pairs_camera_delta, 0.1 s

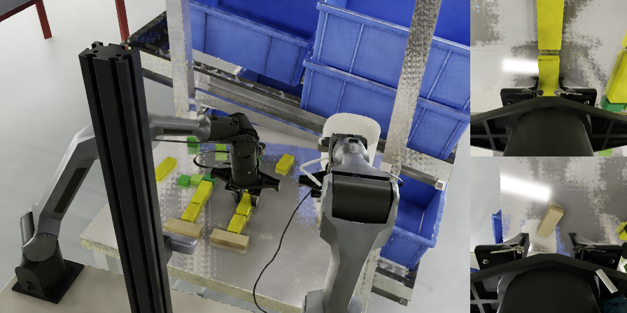R 217 89 1145, 7 46 89, -99 -8 11, 53. L 28 102 1269, 7 70 71, -95 -17 26, 27. Camera 887, -1 -78 -62

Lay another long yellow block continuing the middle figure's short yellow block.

R: position x=+0 y=+0 z=+0 grip=+1 | L: position x=+1 y=-7 z=-5 rotation rx=+1.3 ry=+0.6 rz=+0.0 grip=-13
